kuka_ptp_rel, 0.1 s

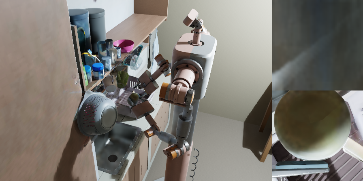R joints 139 -101 -149 -108 8 120 2, 350 -18 481, 60 7 -80, 72 -47 51, 78. L joints 87 93 126 62 -3 45 0, 382 -20 423, 78 -51 36, 57 82 -5, 70. Camera -158 1287 1452, 31 -77 -56, -93 -37 0

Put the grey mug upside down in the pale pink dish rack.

R: PTP_REL {A1 -0.34, A2 0.97, A3 -0.41, A4 2.10, A5 0.12, A6 -3.29, A7 0.06}
L: GRIP(55.0)
